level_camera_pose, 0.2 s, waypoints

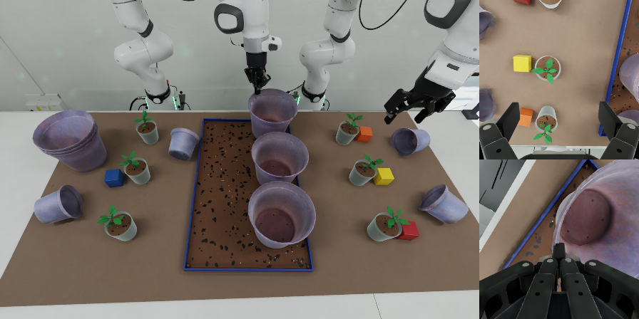R 85 606 776, 10 99 -14, 61 -17 -77, 2. L 462 462 468, -3 100 1, -100 -3 -7, 88. Camera 802, 2 81 58, 100 -2 0
R521652444510599486561483423002 L616615367497600501400497493088

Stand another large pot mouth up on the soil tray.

R523655443510598484560481423000
